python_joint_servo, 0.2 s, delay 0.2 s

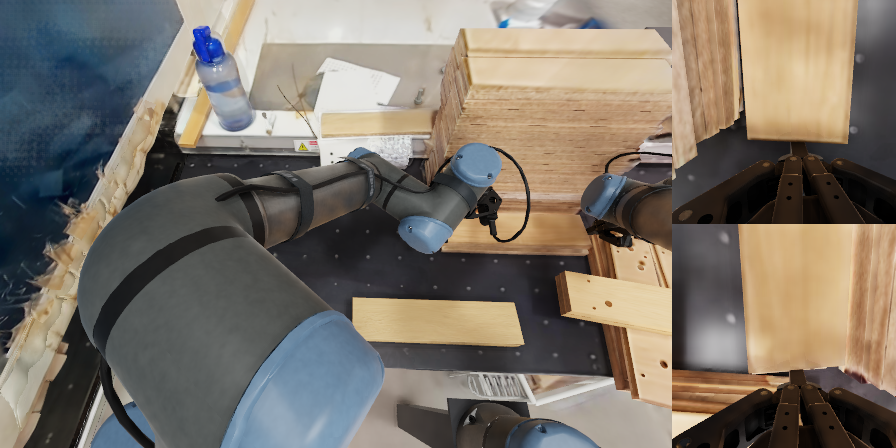R joints -112 -107 -116 -40 96 -113, 462 -607 58, 15 4 -99, 99 0 15, 0. L joints -129 -122 -94 -46 94 50, 458 -214 54, 15 -4 -99, -99 -2 -15, 0. Camera 78 4 742, 48 4 -87, 5 -100 -1
right.servo_j([-1.963, -1.869, -2.025, -0.699, 1.672, -1.978])
right.gripper.move(0.000)
left.servo_j([-2.245, -2.125, -1.636, -0.805, 1.635, 0.872])
left.gripper.move(0.000)

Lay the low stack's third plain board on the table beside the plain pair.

right.servo_j([-1.935, -1.834, -2.069, -0.689, 1.675, -1.953])
left.servo_j([-2.236, -2.087, -1.688, -0.778, 1.629, 0.883])
